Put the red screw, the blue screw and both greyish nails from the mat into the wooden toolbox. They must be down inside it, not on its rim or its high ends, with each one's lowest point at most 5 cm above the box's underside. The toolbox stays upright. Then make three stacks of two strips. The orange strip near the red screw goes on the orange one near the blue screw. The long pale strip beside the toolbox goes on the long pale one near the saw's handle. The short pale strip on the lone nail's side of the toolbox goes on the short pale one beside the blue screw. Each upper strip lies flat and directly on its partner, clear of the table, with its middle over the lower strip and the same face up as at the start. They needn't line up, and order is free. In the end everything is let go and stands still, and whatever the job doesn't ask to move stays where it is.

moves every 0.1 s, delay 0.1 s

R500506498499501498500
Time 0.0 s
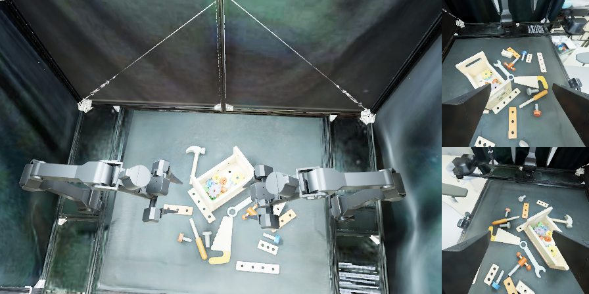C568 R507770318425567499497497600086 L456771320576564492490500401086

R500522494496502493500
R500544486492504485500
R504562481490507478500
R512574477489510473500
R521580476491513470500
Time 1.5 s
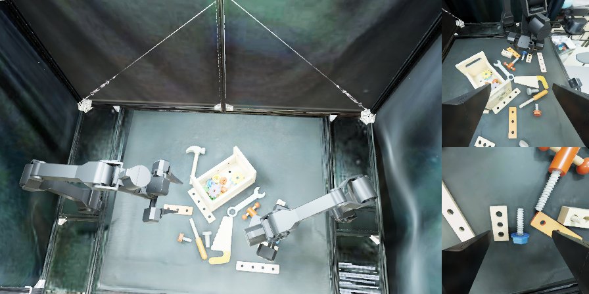C568 R534831302501600504541496591086 L456772320576564492490500401086

hold
R499502499500500501494
R500505500500500500494
R500506500500500500488
R500506500500501500488
R501507499500500500494
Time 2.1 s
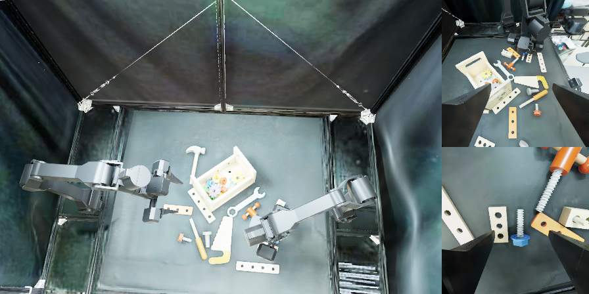C568 R534833302501600504541496591060 L456772320576564492490500401086

R501508499499500500488
R500508499499500500488
R499507499500500500488
R499507500500500500488
R500507500500500500488
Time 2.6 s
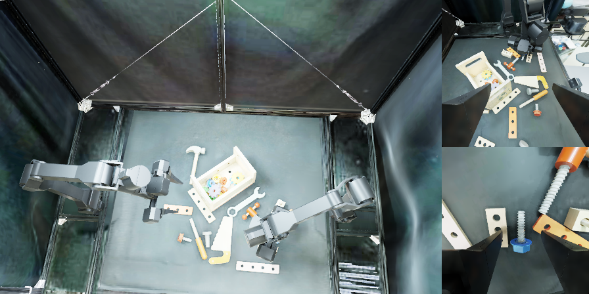C568 R534837302501600504541496591033 L456772320576564492490500401086

R500507500500500500491
R500506499500500500494
R500505499500500500489
R500504500500500500508
R500502500499500500488
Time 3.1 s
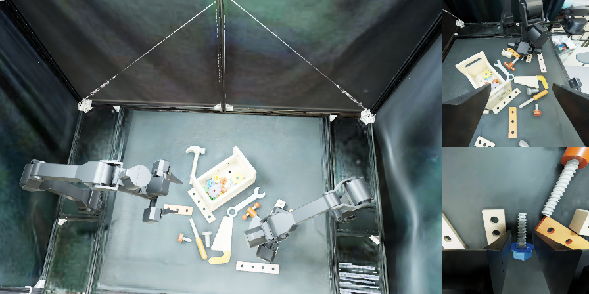C568 R534839302501600504541496591021 L456772320576564492490500401086

R500501500499500501488
R500501499500500500494
R500500500500500500494
R499499500500500500493
R500500500500500500494
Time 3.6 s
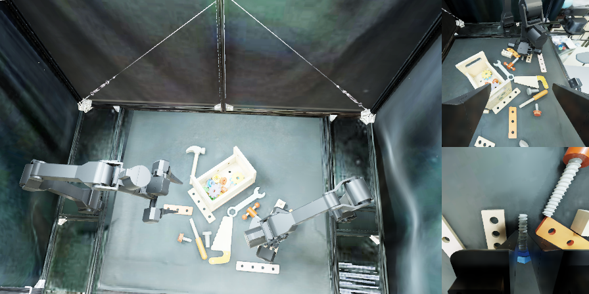C568 R534840302501600504542496591008 L456772320576564492490500401086

R500500499500500500495
R500500500500500500495
R500496500500500500504
R500493500
R499488499500498501500
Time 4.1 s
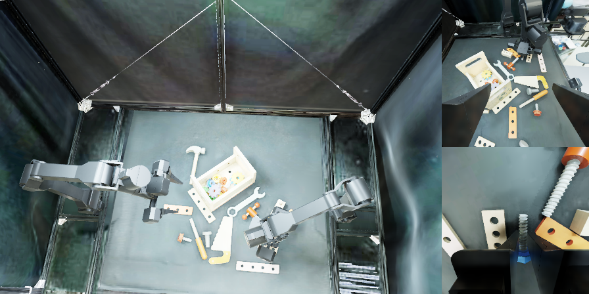C568 R534839302501600504542496591008 L456772320576564492490500401086

R500487499500495500500
R500486500500490500500
R501486501500487500500
R500486500500485500500
R500486499501483500500
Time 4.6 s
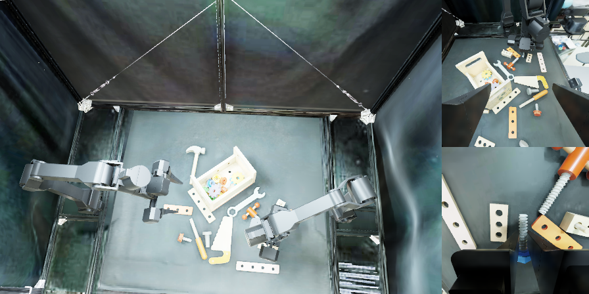C568 R533832302501600503526496597008 L456772320576564492490500401086

R500487499501482500500
R500487500501481501500
R500492500500489500500
R500497500500496500500
hold
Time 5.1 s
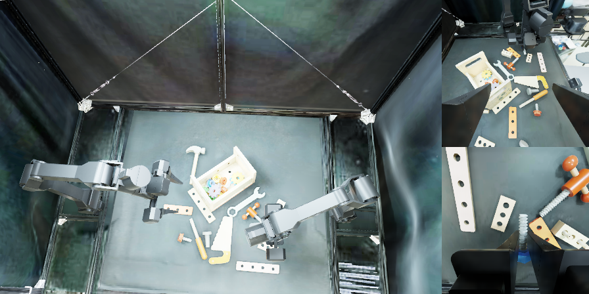C568 R533827302500600504503496600008 L456772320576564492490500401086

hold
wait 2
R497499503
R487495508
R474490516
R462487526500501501500
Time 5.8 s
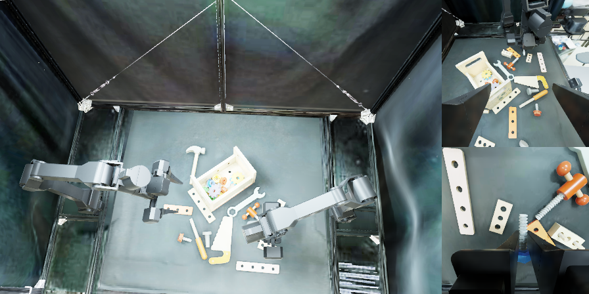C568 R528826305500600504503496600008 L456772320576564492490500401086

R456486538
R453485549
R455486558501500500500
R460488564501501501500
R468491567
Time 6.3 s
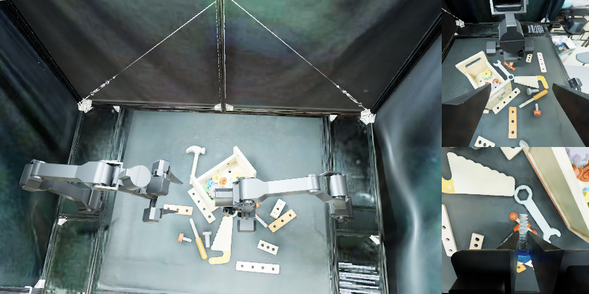C568 R507819330500600503505497600008 L456772320576564492490500401086

R477494565
R485496558500500500500
R491497545
R495499527
R498499510
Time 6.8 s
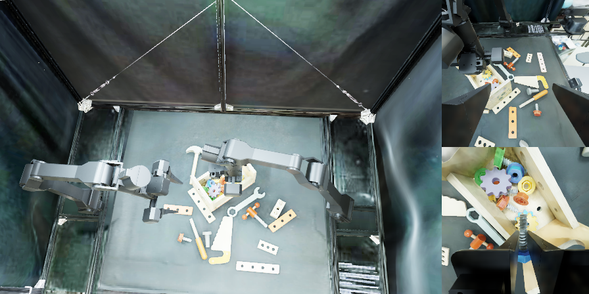C568 R500818356500600503506497600008 L456772320576564492490500401086

R499499501
hold
hold
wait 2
R498502504501496500500
R496506507501492500500
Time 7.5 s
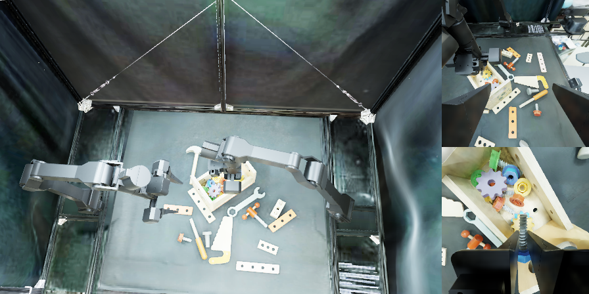C568 R499818356500600503505497600008 L456772320576564492490500401086

R495507508501489500500
R495507508500488500500
R495508508500488500500
R495509507501488500500
R496510505501488500500
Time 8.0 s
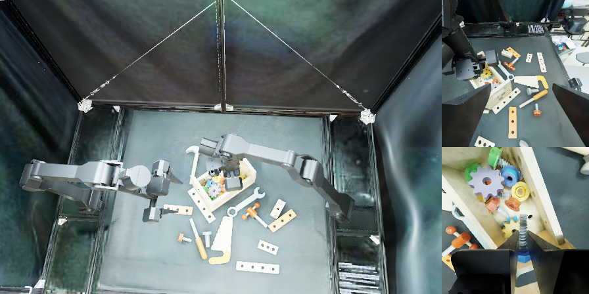C568 R497822361499600503485497599008 L456772320576564492490500401086

R497510504501488500500
R498511504500489500500
R498512504500490499500
R499511502500493499500
R499511500500497500500
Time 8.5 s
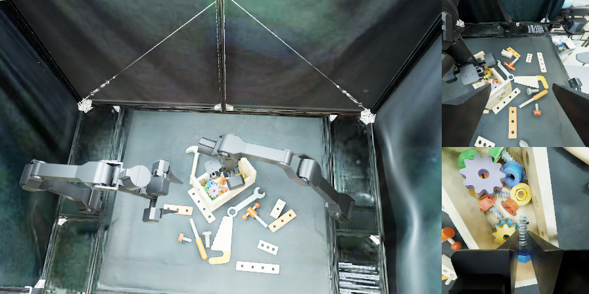C568 R495828362499600502467498594008 L456772320576564492490500401086

R499508501
R500506500
R500503500500500500514
R500502500500500500514
R500499500500500500510
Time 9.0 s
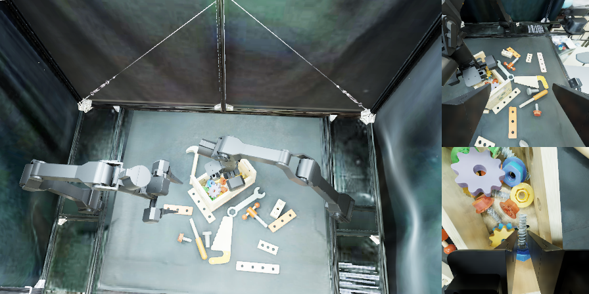C568 R495830363499600502467497594025 L456772320576564492490500401086

hold
hold
hold
hold
R500496500
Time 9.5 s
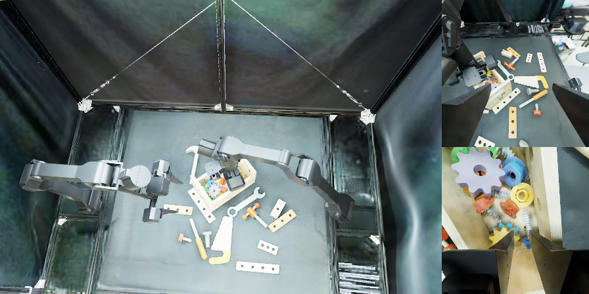C568 R495830363499600502467497594021 L456772320576565492490500401086

R500492500
R501488500
R501487500
R501485500501500500532
R501484500501500501532
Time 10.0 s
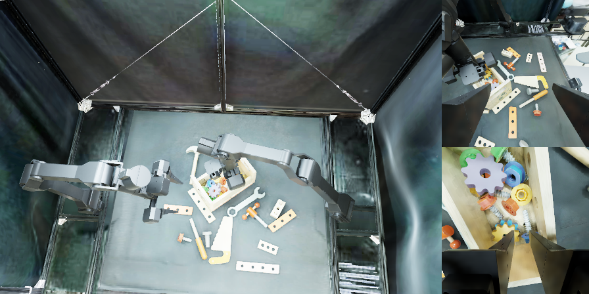C568 R495825362499600502467497594034 L456772320576565492490500401086

R502485501501500501518
R503485500
R504486500
R504486501
R504486502500500501500
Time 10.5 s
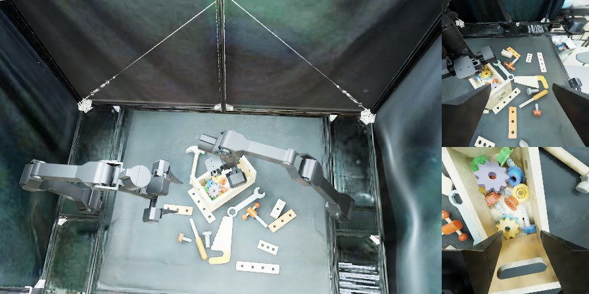C568 R496818362498600503467497594053 L456772320576565492490500401086

R505486502
R505485501501500502500
R506487501
R507487502
R508487502501500501500
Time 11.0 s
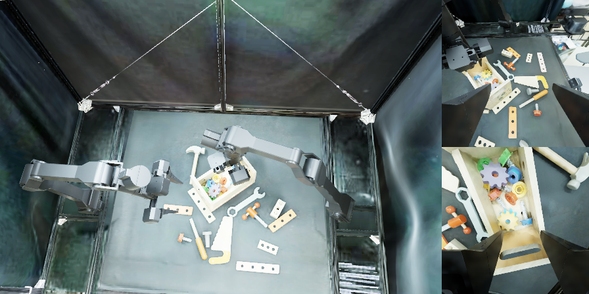C568 R499811363496600504467495594053 L456772320576565492490500401086

R509487502
R509488501
R506494501
R502497501
hold
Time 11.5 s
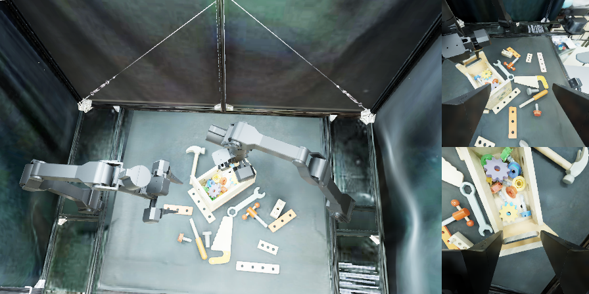C568 R502806364495600504468494595053 L456772320576565492490500401086

hold
hold
hold
R506498505500503501500
R523491518500512502500
R547484532500523503500
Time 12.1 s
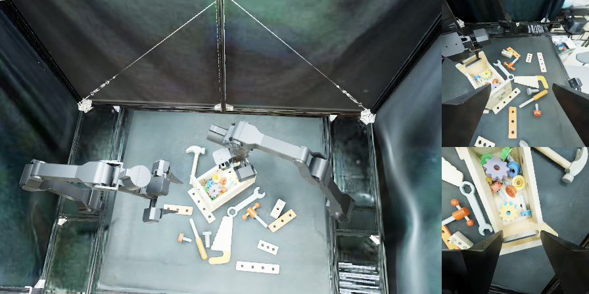C568 R505805367494600505473494596053 L456772320576565492490500401086

R568480537500534503500
R583481534500540504500
R589485525501542504500
R588492514501541504500
R576498502501538504500
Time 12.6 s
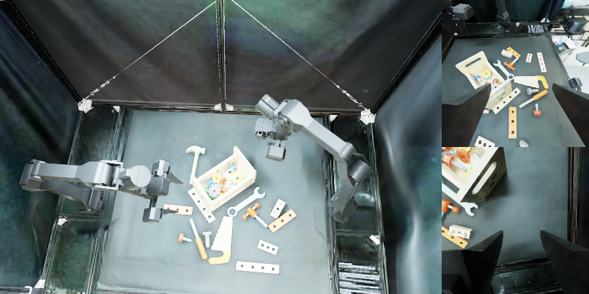C568 R550796380493599512545492589053 L456772320576565492490500401086

R559502496501530504500
R535502495501518502500
R514501498500507501500
R503500499
hold
